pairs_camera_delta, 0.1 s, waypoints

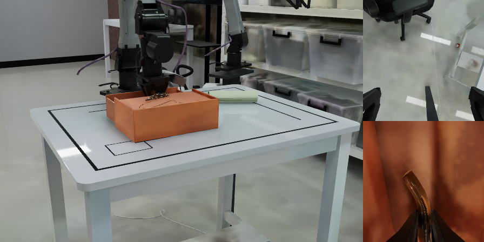R -81 -51 1219, 3 94 35, 45 29 -84, 12. L 473 -454 1620, 34 94 -3, -67 22 -71, 90. Camera 357, 0 -95 -30

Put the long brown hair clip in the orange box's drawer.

R: position x=+5 y=+13 z=+2 rotation rx=-2.8 ry=+0.6 rz=-1.9 grip=-12 | L: position x=+0 y=+0 z=+0
